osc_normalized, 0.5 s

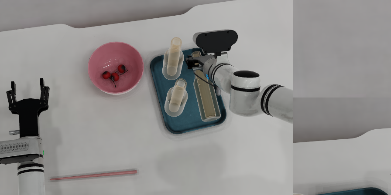R 537 -164 25, 59 6 -81, 0 -100 -7, 35. L 497 286 126, 100 -3 -7, -4 -100 -6, 62. Camera 120 57 1033, 31 -6 -95, -18 -98 0

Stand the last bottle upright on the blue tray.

[-0.006, 0.005, 0.002, 0.000, 0.000, 0.000, -0.08, 0.000, 0.000, 0.000, 0.000, 0.000, 0.000, -1.00]
